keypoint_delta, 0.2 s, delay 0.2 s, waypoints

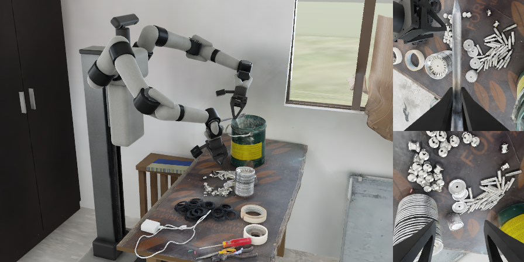R 99 777 1756, 19 93 30, -30 -24 92, 51. L 174 621 1888, -22 89 -40, -1 41 91, 9. Camera 924, 0 34 94, 100 0 0

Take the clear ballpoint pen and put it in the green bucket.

R502518519509498486505503495 L511494515506502503506511519
